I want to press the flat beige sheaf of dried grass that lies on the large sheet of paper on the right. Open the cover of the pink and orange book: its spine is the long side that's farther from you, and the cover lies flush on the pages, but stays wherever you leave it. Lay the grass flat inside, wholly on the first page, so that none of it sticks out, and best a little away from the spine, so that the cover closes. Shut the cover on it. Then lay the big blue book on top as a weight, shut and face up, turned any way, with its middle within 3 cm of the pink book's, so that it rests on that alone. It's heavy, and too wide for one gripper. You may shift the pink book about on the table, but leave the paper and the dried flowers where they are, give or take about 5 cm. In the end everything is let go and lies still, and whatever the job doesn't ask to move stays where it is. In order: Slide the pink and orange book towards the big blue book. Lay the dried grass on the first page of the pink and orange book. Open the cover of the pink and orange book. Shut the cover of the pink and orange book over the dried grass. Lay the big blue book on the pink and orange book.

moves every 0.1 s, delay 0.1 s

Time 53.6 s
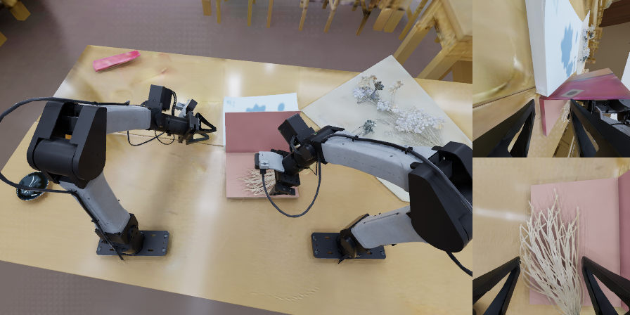C563 R526672317454589491497508600091 L479665358585553509553415502054

R491496515507502502500 L510496497497507487500
R492496514507501502500 L509496498498506488500
R492496514506501501500 L508496499498506489500
R493496513506501501500 L508496498498506489500
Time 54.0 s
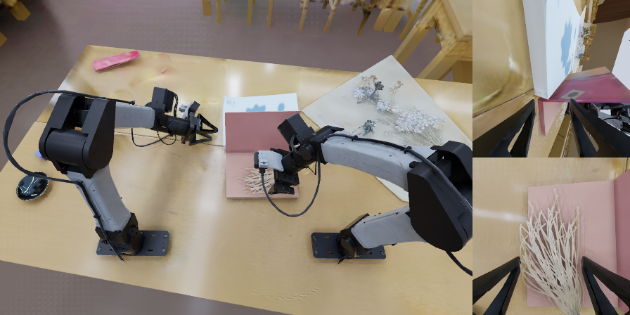C563 R525672318454588493498507600091 L480668359589546504546411503054

R493496512506501501500 L507494498498505491500
R493496512506501501500 L505492496499504492500
R493496513506501501500 L504490496499503493500
R493496513506501501500 L504490496500503494500
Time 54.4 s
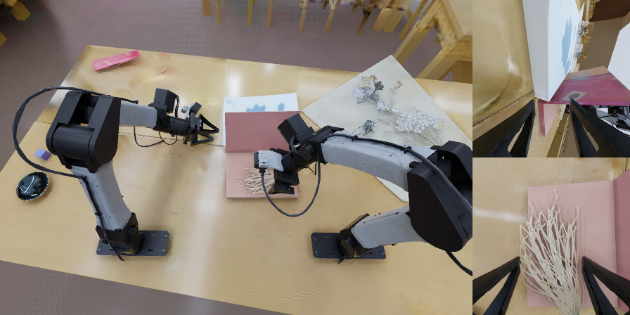C563 R525672318454588493498507600091 L481669359590543502543410504054

R493496512506501501500 L504491496500503495500
R493496513506501501500 L504491496500503495500
R493496513506501501500 L504491496499503495500
R493496512506501501500 L504491496499503495500
R493496512506501501500 L504491495499503495500
R493496512506501501500 L504493494499503495500
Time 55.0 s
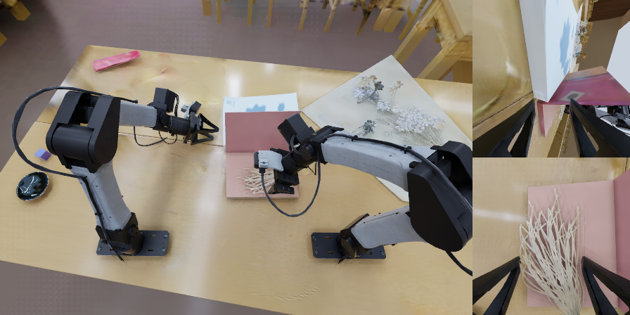C563 R525672318454588493498507600091 L481668360591542502542409503054

R493496512506501501500 L504493494498503495500
R493496512506501501500 L504493494498503495500
R494496512505501501500 L504493494498503495500
R495496510504501501500 L504493494498503495500
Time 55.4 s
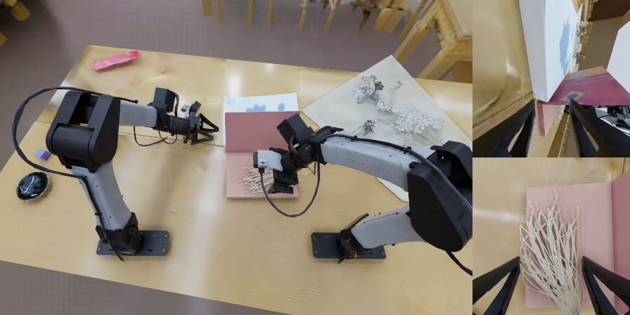C563 R524672319454588495498505600091 L481668360591542502542409503054

R496497508503501501500 L504493494498503495500
R497498505 L503494494498502496500
R498498504 L502496495499502497500
R498498503 L502498497
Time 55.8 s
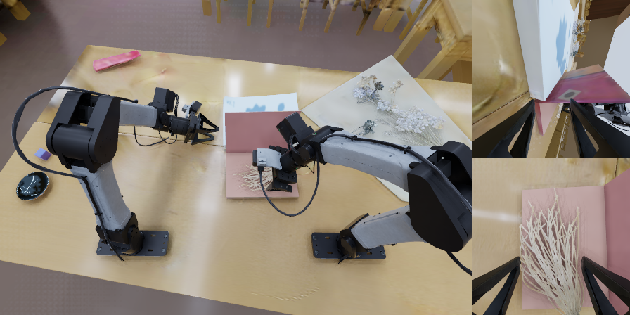C563 R524671320453588497499503600091 L481667359592539500539408503054

R498498503 L501499497
R498498503 L501499498
R498498503 L501500498
R498498503 L501500498
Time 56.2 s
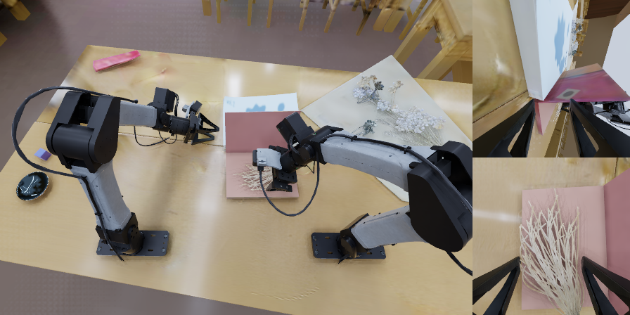C563 R524671320453588497499503600091 L482667359592538500538408503054

R498498503
R498498503
R498498502
R499499501
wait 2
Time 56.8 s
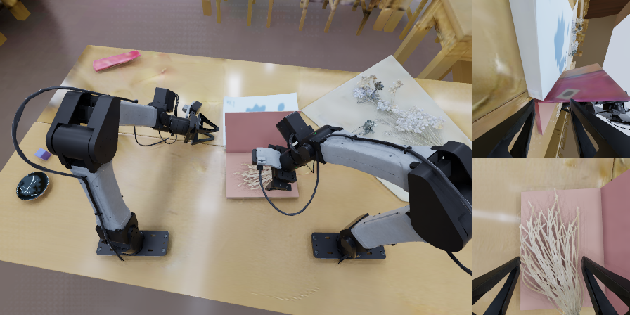C563 R523671321453588498499502600091 L482667359592538500538408503054

hold
R498508502
R496516505500501500500
R497521504
R498523502
R501520499
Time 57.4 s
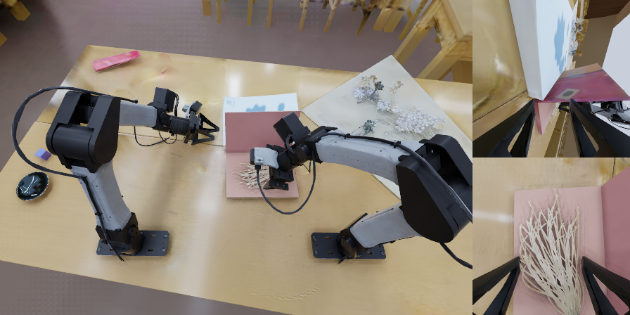C563 R522674323453588499499501600091 L482667359592538500538408503054

R502517497
R502512497
R503508496
R503507495
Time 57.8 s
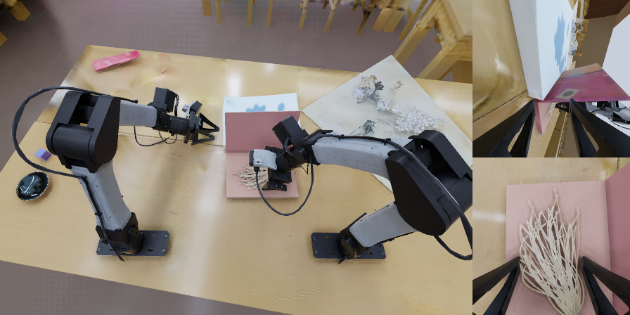C563 R521678323452588500500500600091 L482667359592538500538408503054

R504507494
R504507494
R505507493497500498514
R505507493497500498507
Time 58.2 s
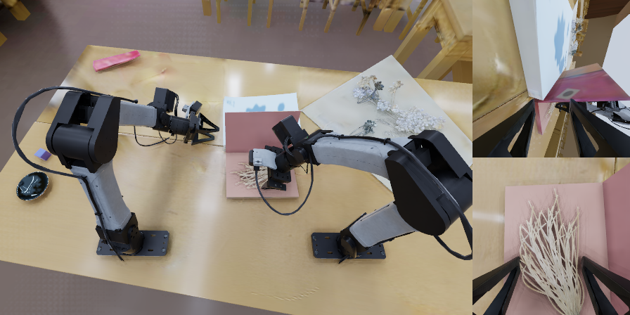C563 R521677324452587500500500600092 L482667359592538500538408503054

R505507493497500498505
R505507493497500498500
R505507493497500498500
R504507493
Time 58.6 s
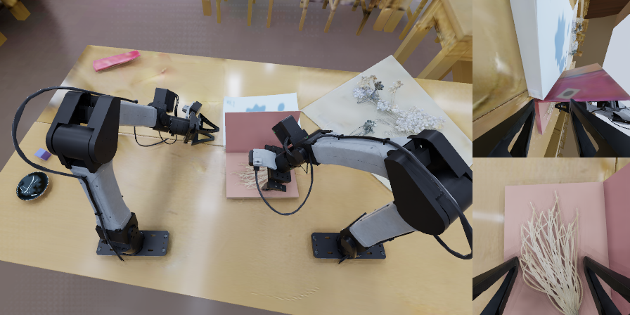C563 R521678324452588500500500600097 L482667359592538499538408503054

R504504494
R503501496
R503492496
R503483496
R504468498499501500500
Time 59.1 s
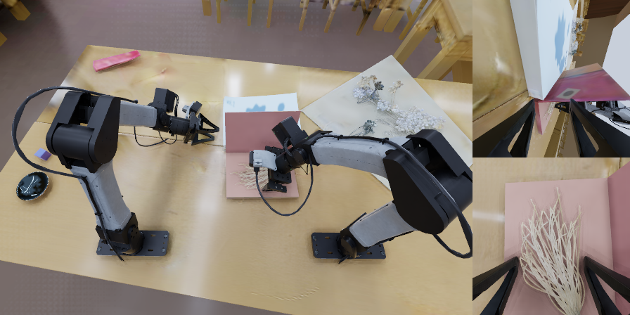C563 R522678323453588498500502600097 L482667359592538499538408503054

R505454501500502500500
R510441508502505501500
R518437510501508499500
R528438510499511498500
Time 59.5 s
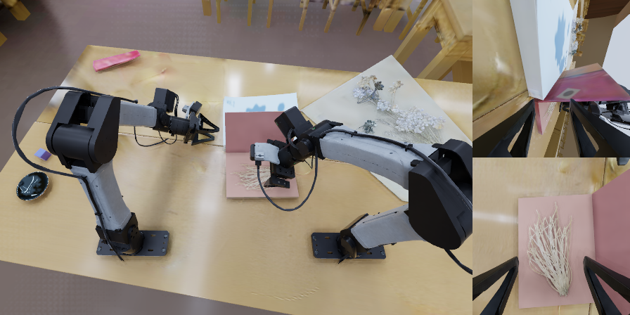C563 R522666324452588500501501600097 L482667359592538499538408503054

R533438509497512496500
R535438507496513496500
R535438506496513496500
R527458498496509497500
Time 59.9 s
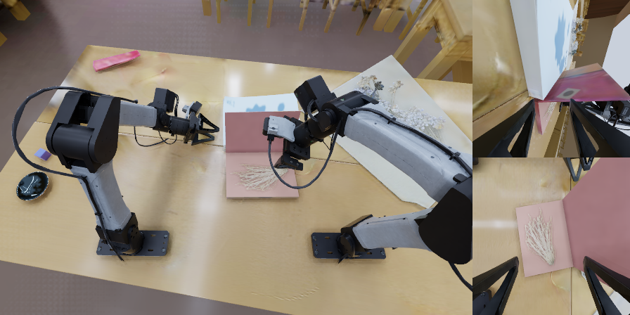C563 R530646331454588507515499599097 L482667359592538499538408503054

R517478492496505497500
R510493488496501498500
R506495492
R503493496
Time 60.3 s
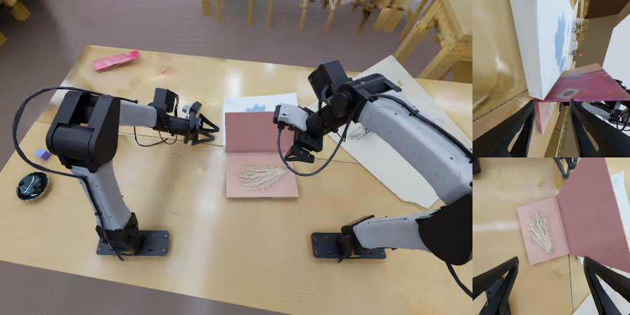C563 R535639331456590507521503598097 L482667359592538499538408503054

R502493498
R502493499
R502492500
R502492500
R501492500
R501492500
R501492500
R502492500
R501492500
R501492500
R501492500
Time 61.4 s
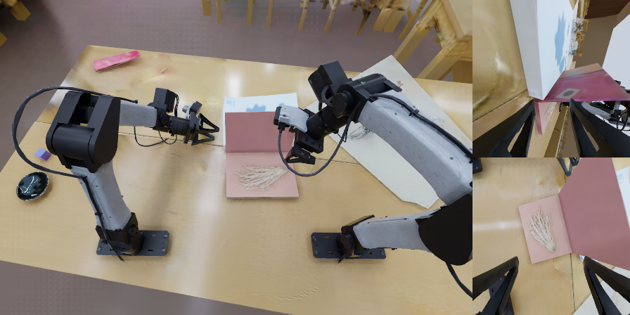C563 R536640330457590505521504598097 L482667359592538499538408503054

R501492501
R501492501
R501492501
R501492501
R501492501
R500493500
R500494500
R500497500
hold
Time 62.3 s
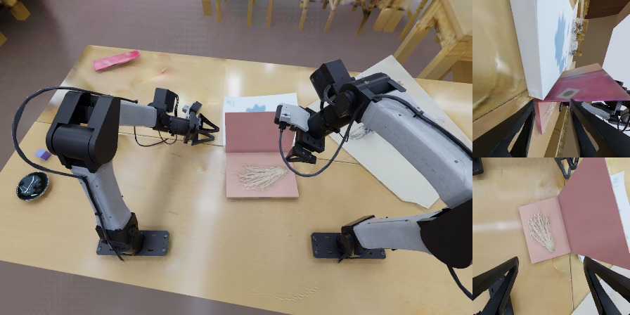C563 R536638330456590507521503598097 L482667359592538499538408503054

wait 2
R498496515500500499500
R497493529
R496493541500499497500
R498501530498499497500
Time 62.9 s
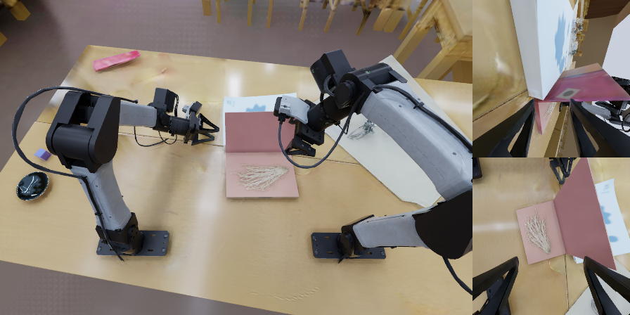C563 R535634336456589509521501598097 L482667359592538499538408503054

R499505527497499496500
R501506530497499496500
R500506533497499497500
R502517529497499497500
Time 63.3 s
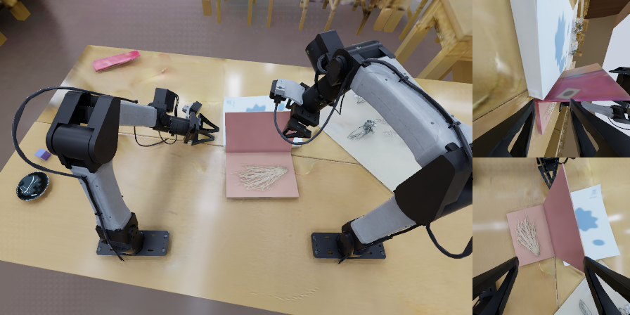C563 R534633347457590509520500598097 L482667359592538499538408503054

R502527522497499497500
R502535510497499498500
R501540505
R501538489
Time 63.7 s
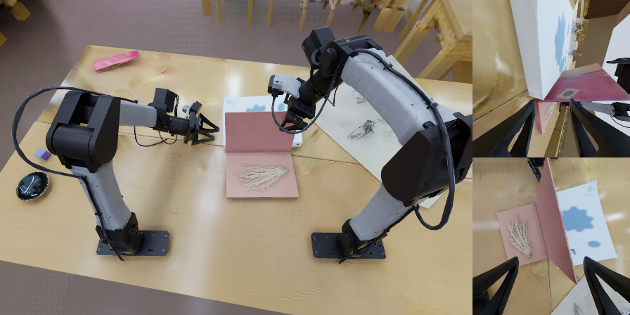C563 R534638353459591506520502598097 L482667359592538499538408503054

R500531478
R499514469
R498502464504501500500
R497500467
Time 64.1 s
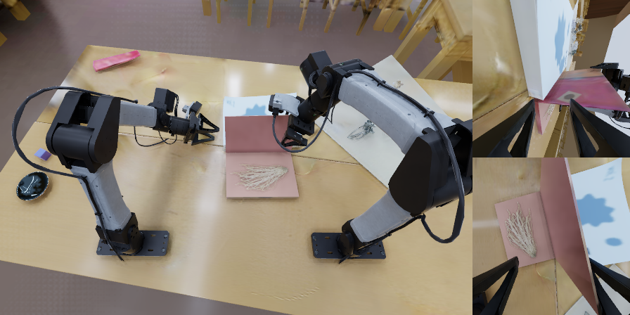C563 R536647345460591504519504598097 L482667359592538499538408503054

R498504465500501498500
R499508463499502496500
R499509466498502495500
R500512463498503495500
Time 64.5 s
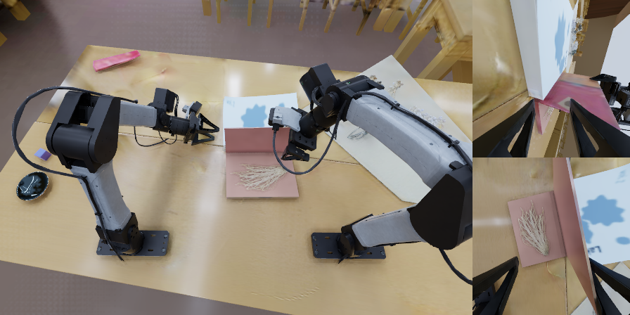C563 R534646333461592506518501598097 L482667359592538499538408503054

R502517462497503494500
R503519465497503494500
R503523467497504494500
R503527468498504493500
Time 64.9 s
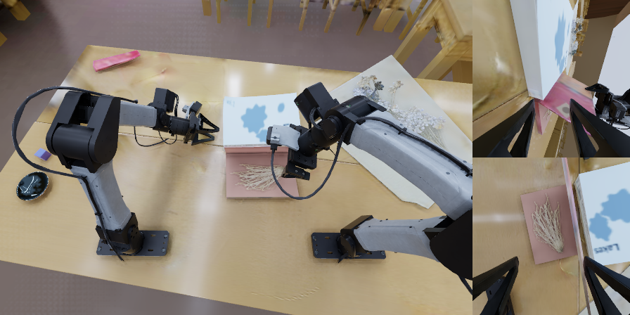C563 R534648322464593505517501599097 L482667359592538499538408503054

R503527471498504494500
R503530474498504494500
R502533478499505494500
R502533480499504495500
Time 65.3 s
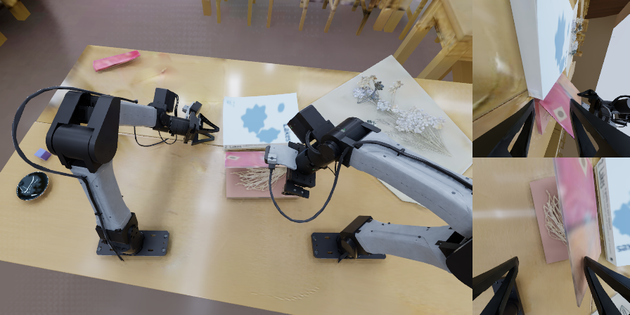C563 R534656311469595503517503599097 L482667359592538499538408503054

R501536483500504495500
R501538486501504496500
R500530492501504497500
R500527497502504498500
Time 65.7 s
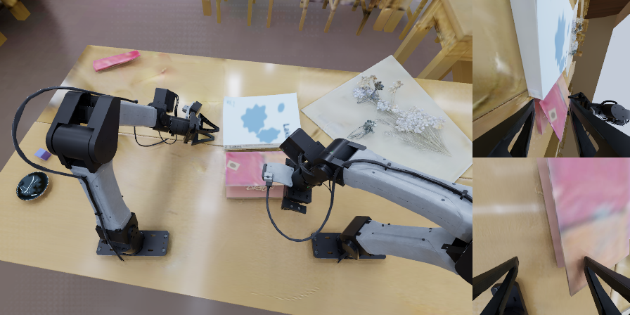C563 R535666304475597500517504598097 L482667359592538499538408503054

R498525501503504500500
R499531498502503500500
R500533496
R499527498
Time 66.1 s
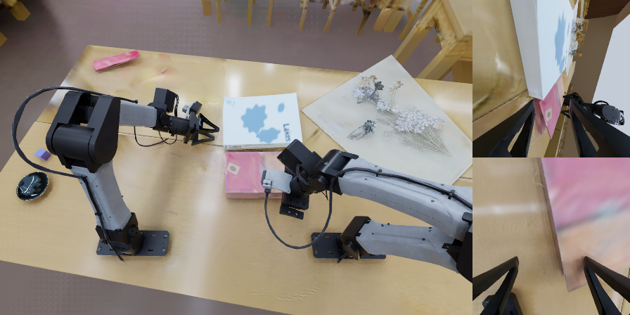C563 R535673303475597502519503598097 L482667359592538499538408503054

R498521500
R499504505
R501493507
R502478512
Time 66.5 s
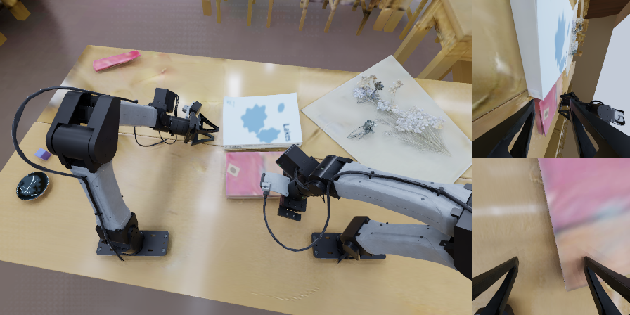C563 R534676303474597503520502598097 L482667359592538499538408503054

R501464516
R502473510
R505490499497498497500
R508504491496498496500
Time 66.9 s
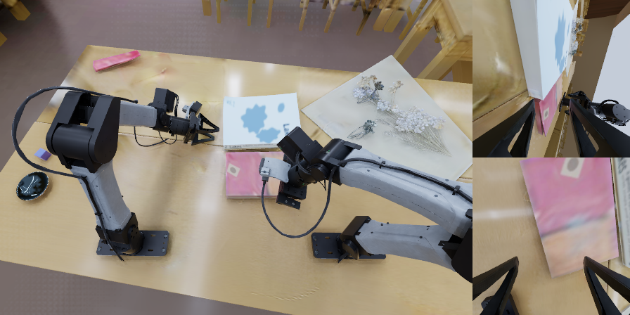C563 R532666309472596507522499598097 L482667359592538499538408503054

R507506492496498496500
R504505495497499498500
R502505496
R501504497
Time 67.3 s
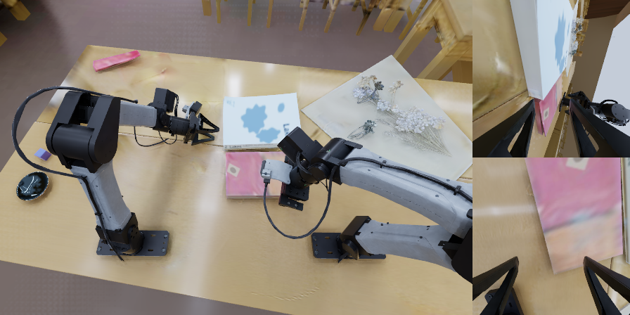C563 R534666308475597504520501598097 L482667359592538499538408503054

R501504498
R501504498
R501504498
R501504498
R501504498
R501504498
R501504497
R501504497
R501504498
R501504498
R501504498
R501503498
R501503498
R501503498
R501503498
R501503498
R501503498
R501503498
R505501506495505503500
R510499515491510507500
R512497522488514511495
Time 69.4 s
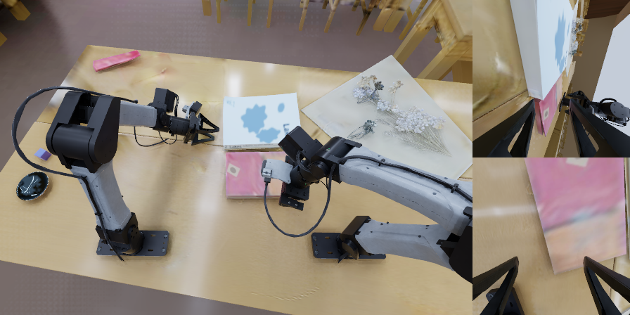C563 R535667309474597502524505597097 L482667359592538499538408503054

R509493523488513513495
R505490522488512515494
R504489522488512516494
R505489521488512516494
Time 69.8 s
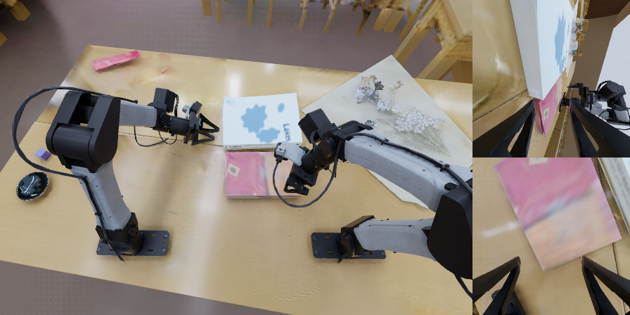C563 R541666318464593496541520589091 L482667359592538499538408503054

R505489520487512516494
R505489520487513517494
R505489521487513517494
R505489521487513516494
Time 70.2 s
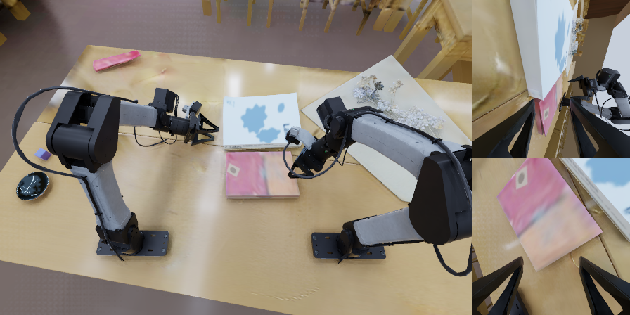C563 R545665326450586492551537577082 L482667359592538499538408503054

R505488521487514516494
R505487521486514516494
R506488520486515517494
R506488520485515517494
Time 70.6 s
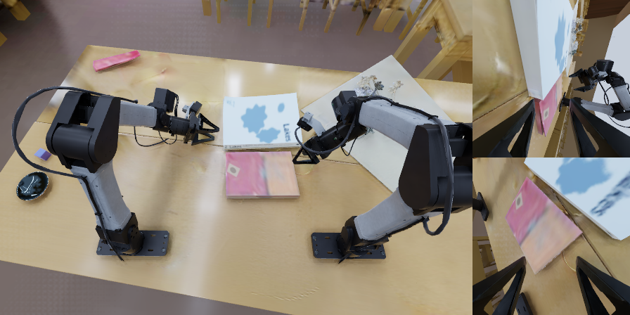C563 R549664335437577491556554563074 L482667359592538499538408503054

R507488520484516517494
R507487521484516516494
R507487521484517516494
R507487521483517516494
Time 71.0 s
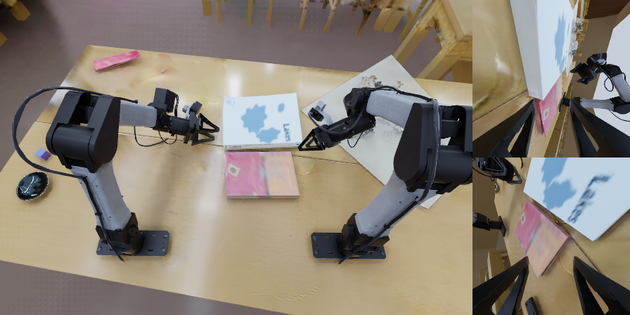C563 R554662343425566493556569546065 L482667359592538499538408503054

R507487521483518517494
R506490523483517517494
R506493523483517517500
R505497524483516516500
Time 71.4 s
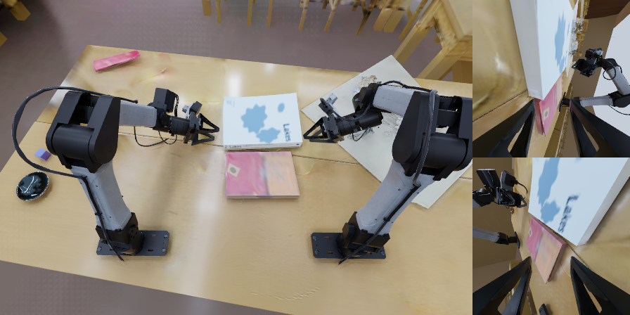C563 R558661352416554499552581527058 L482667359592538499538408503054

R504500522485515514500
R502501519487512512500
R501501517490510510500
R501501516492508508500
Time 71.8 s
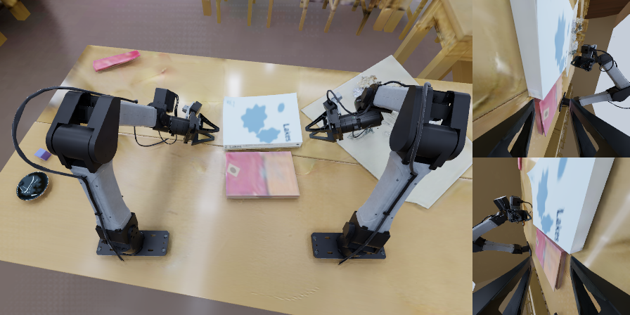C563 R560663358411545504545589509057 L482667359592538499538408503054

R502501514494507507500
R502501513495507506500
R502501512496506506500
R501502512496506505500
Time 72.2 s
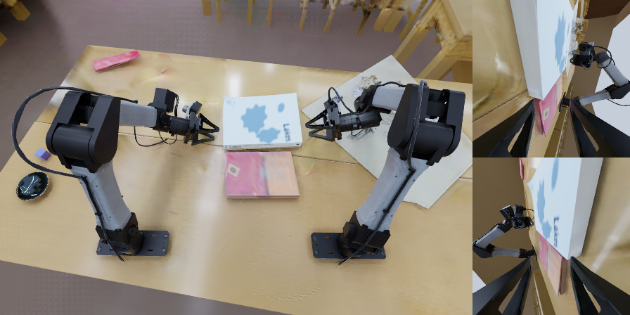C563 R561664361409540507541591501057 L482667359592538499538408503054

R502502512496505505500
R501501510497504504500
R501500507498503504500
R500499505498502503500
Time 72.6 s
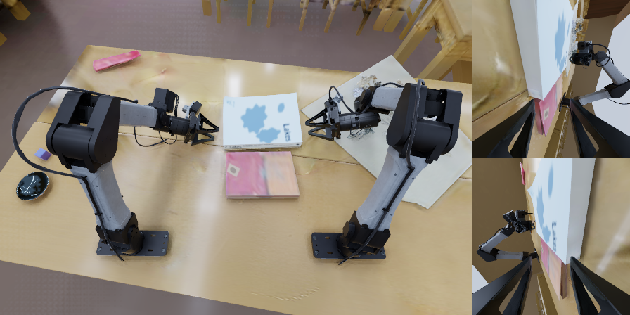C563 R561665364408538509538592498057 L482667359592538499538408503054

R500498504499502503500
R500499503499502502500
R500499503499502502500
R500499502499501502500
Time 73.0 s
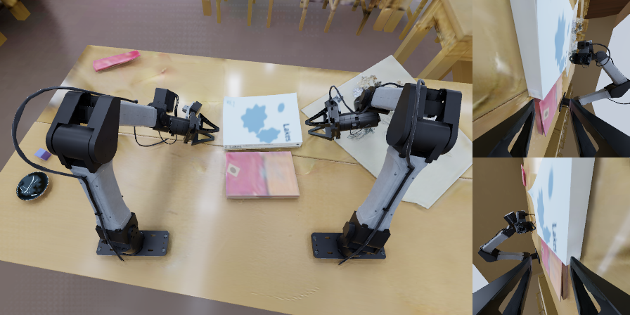C563 R561665364408538510538593497057 L482667359592538499538408503054

R500498501498501502500
R500498501498501502500
R500498501498501502500
R500498501498501502500
R500498501498501502500
R500498501498501502500
R500499501498501502500
hold
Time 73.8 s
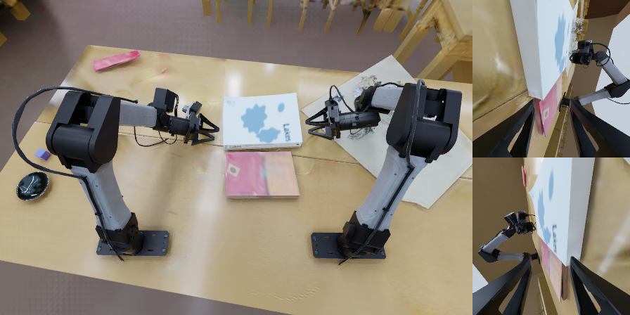C563 R561665365408537511537593497057 L482667359592538499538408503054

hold
hold
hold
hold
